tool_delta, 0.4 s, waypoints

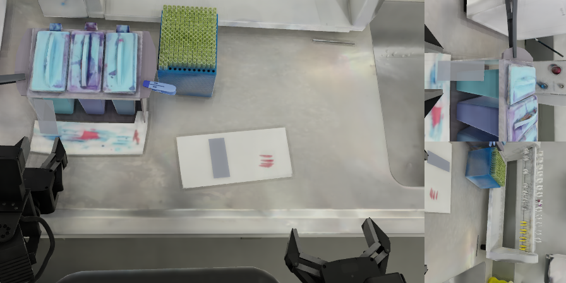R 229 719 142, -14 25 96, 99 0 15, 107. L -223 801 270, -1 46 89, 100 0 1, 45. Camera 850, 7 94 34, 100 -8 0

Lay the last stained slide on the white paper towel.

L500499549492495501501
